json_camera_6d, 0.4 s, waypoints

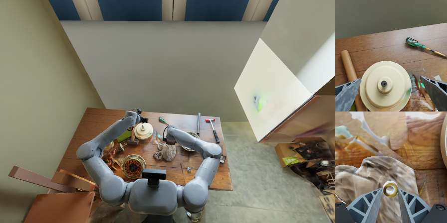R 27 296 1219, 0 55 83, 99 13 -8, 20. L -216 73 1162, 12 8 99, 97 18 -14, 82. Camera 1204, 1 -62 -78
{"right": {"position": [0.027, 0.296, 1.219], "rotation": [0.149, -0.825, 0.545, 0.989, 0.126, -0.080], "gripper": 0.020}, "left": {"position": [-0.216, 0.073, 1.162], "rotation": [0.192, -0.980, 0.055, 0.973, 0.183, -0.138], "gripper": 0.082}}

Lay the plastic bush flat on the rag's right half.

{"right": {"position": [0.026, 0.317, 1.245], "rotation": [0.147, -0.822, 0.549, 0.989, 0.123, -0.082], "gripper": 0.014}, "left": {"position": [-0.216, 0.073, 1.162], "rotation": [0.192, -0.980, 0.055, 0.973, 0.183, -0.138], "gripper": 0.083}}
